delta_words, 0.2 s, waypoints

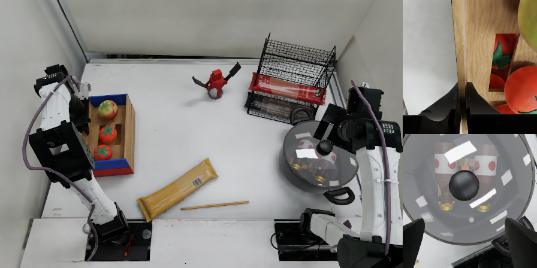R 402 712 380, 28 82 50, 88 -1 -47, 87. L -402 837 486, -2 99 16, 99 0 11, 5. Camera 951, 1 87 49, 100 -1 0

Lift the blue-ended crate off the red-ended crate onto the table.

R right 0 tipaway 0 open 1 L up 13 away 2 tipaway 1 close 5
